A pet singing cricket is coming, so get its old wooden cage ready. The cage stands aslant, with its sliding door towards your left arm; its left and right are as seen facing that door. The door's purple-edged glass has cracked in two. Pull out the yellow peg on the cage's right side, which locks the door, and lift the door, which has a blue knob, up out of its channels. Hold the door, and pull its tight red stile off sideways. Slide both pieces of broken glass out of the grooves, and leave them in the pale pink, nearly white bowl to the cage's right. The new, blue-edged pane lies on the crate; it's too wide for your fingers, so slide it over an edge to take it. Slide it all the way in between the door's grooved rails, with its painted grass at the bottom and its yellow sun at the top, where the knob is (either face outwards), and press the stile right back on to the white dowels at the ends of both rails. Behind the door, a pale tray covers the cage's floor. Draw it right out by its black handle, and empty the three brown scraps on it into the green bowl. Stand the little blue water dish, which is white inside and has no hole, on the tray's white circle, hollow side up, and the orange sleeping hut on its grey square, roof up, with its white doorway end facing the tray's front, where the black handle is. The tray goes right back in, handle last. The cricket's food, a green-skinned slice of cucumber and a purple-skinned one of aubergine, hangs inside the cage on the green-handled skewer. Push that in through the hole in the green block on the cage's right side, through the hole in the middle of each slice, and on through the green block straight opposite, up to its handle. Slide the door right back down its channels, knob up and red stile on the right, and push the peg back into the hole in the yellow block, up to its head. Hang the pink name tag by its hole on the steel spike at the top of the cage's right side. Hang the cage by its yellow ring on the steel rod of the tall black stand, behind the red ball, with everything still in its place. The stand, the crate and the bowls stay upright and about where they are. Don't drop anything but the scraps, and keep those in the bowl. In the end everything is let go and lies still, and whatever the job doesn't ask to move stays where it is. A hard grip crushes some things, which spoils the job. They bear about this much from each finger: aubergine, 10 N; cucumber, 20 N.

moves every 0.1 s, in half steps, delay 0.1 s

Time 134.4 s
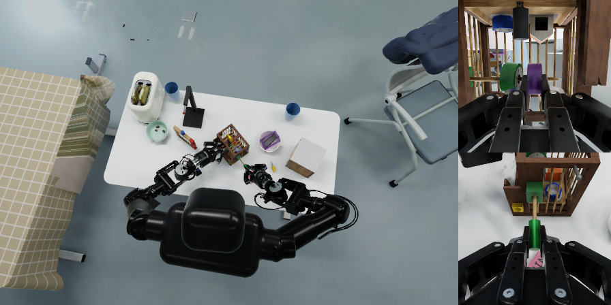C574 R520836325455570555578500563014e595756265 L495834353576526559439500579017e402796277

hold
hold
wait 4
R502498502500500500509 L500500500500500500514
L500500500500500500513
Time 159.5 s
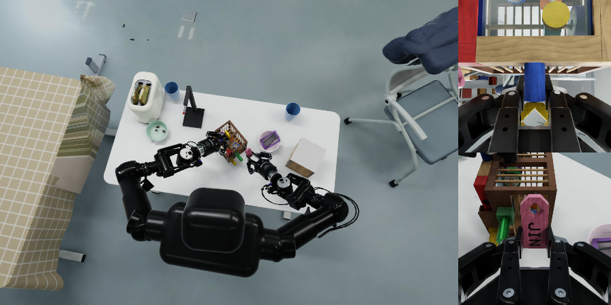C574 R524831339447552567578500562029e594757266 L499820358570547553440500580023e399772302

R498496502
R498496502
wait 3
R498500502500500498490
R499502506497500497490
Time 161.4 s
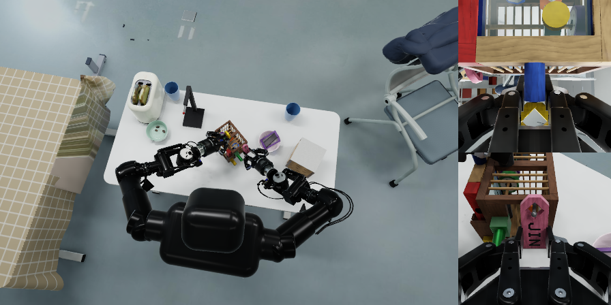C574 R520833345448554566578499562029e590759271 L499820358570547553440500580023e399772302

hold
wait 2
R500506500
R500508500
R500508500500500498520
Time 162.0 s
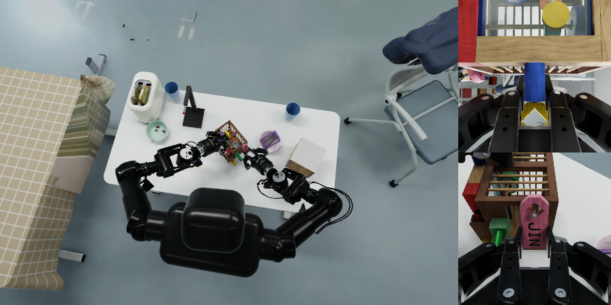C574 R520833345448554567578499562029e590759271 L499820358570547553440500580023e399772302

R502504500500500498520
R502504498498500500514
hold
R518496480
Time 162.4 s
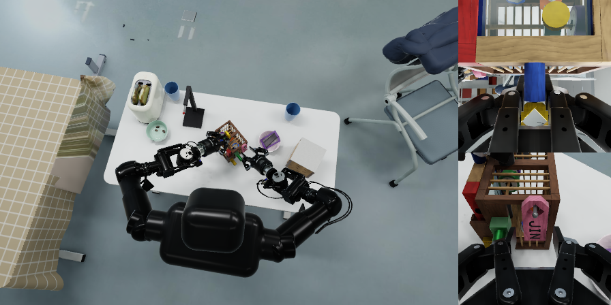C574 R520834345448554566578499562047e591759270 L499820358570547553440500580023e399772302

R532492460
R541490447
R545484447
R556472448
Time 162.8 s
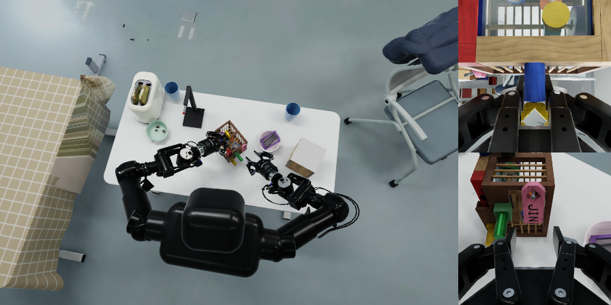C574 R529830335448554566578499562047e596753262 L499820358570547553440500580023e399772302

R565464450
R556468465
R542474476
R520484487
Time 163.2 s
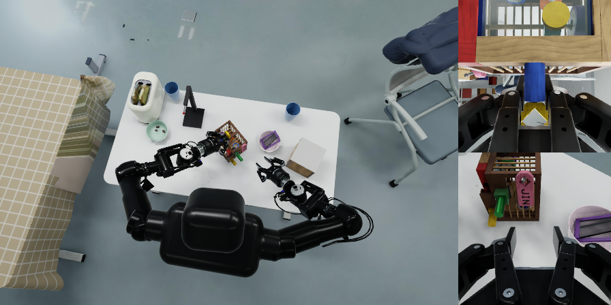C574 R538825329448554566579500562047e601747254 L499820358570547553440500580023e399772302

R505494495
R498498498
hold
hold
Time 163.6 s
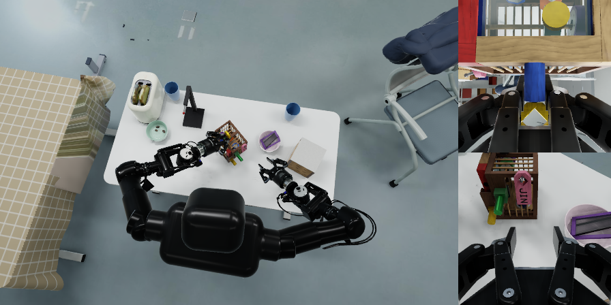C574 R539824328448554566578500562047e601745253 L499820358570548552440500580023e398771302

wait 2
L500480500
L500462500
L490450509502496500490
L480448519503492497490
L454462523503486497490
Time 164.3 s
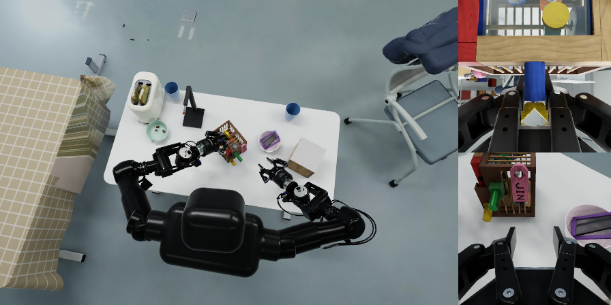C574 R539824328448554566578500562047e601745253 L496814358568549554437501578023e395769301

L436472525504480499490
L424480528504476499490
L426480525503476497490
L426480525503476497490
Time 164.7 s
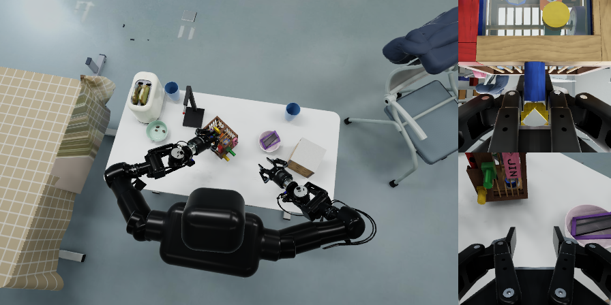C574 R539824328448554566578500562047e601745253 L483812361560549563427501569023e389767298

L426480525504478499490
L424480526504478499490
L424478526504476499490e471496470
L424480526504476499490e472498469
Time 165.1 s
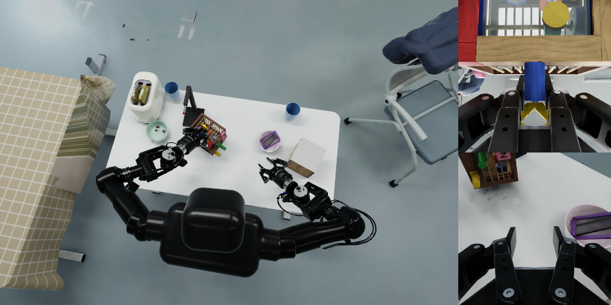C574 R539824328448554566578500562047e601745253 L468809366549549572417500556023e383765293

L425482523502476498490
L423482524502476498490
L424476526504476499490
L436480527504480499490
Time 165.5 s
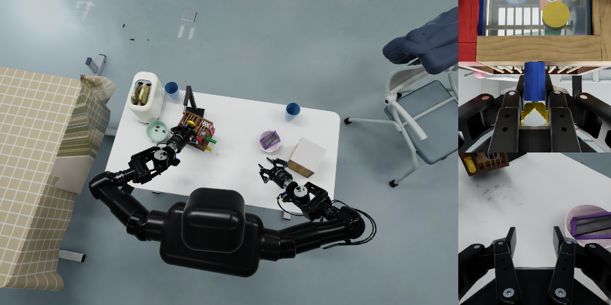C574 R539824328448554566578500562047e601745253 L453808369537549579409501542023e379763289

L451482528504486499490
L475484534504492499490
L490486539504496499490
L502484526e510512506
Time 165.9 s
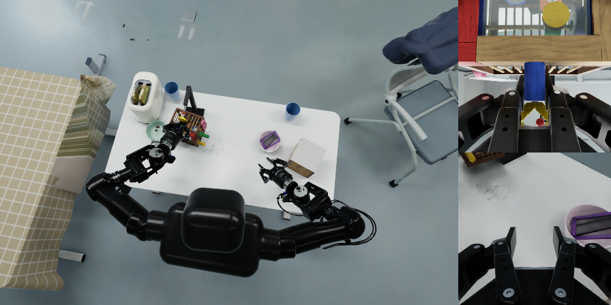C574 R539824328448554566578500562047e601745253 L447807375532549581407501536023e378763288

L501484514e504510501
L500490508
L499492506
L499490506
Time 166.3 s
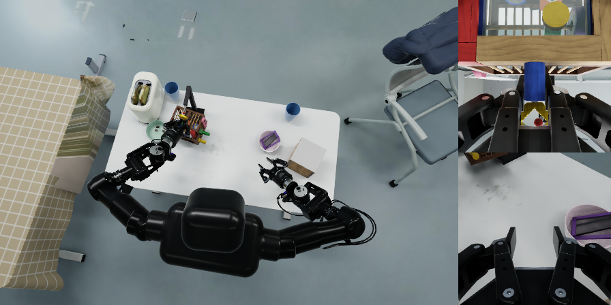C574 R539824328448554566578500562047e601745253 L448807376532549581407501536023e378764288

L497488507
L499490504
L499492504
L498494502
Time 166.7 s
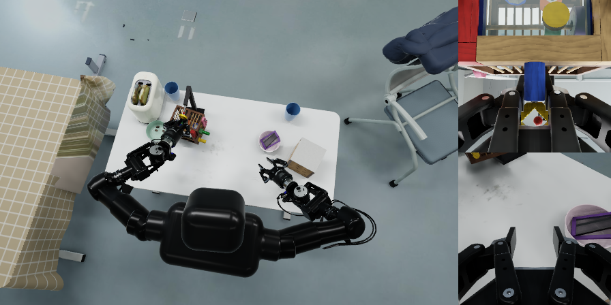C574 R539824328448554566578500562047e601745253 L448806376532548582407501536023e378763288

L498496502
hold
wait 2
L501498506
L503498512
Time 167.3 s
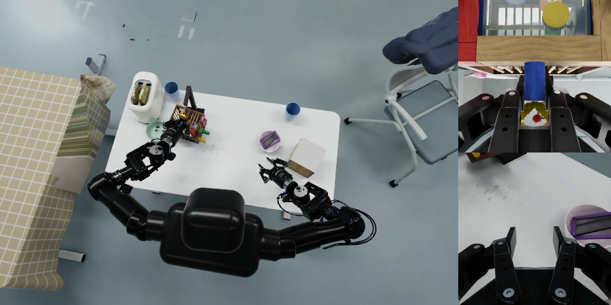C574 R539824328448554566578500562047e601745253 L447805377532547582407501536023e379763288

L503500514
L503502514
L502502510
L502502510
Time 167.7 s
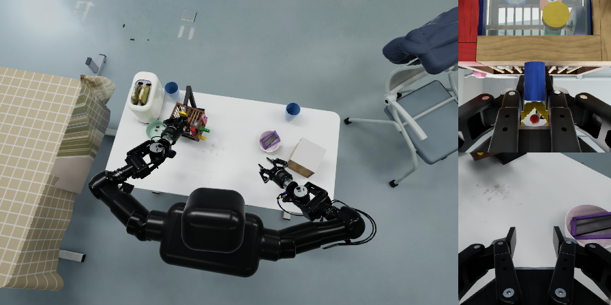C574 R539824328448554566578500562047e601745253 L448805380532547582407501536023e380764290

L505502511
L502502510
L502502510
L503504512
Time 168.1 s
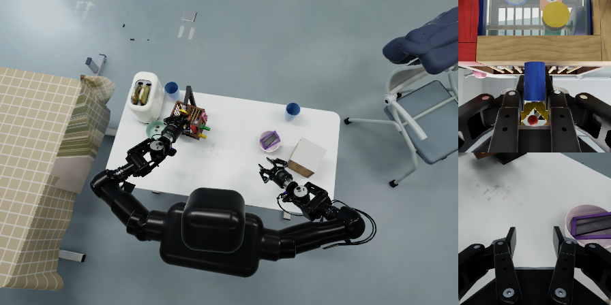C574 R539824328448554566578500562047e601745253 L448805382532547582407501536023e381764291

L504504507
L504506507
L502508510
L502506508
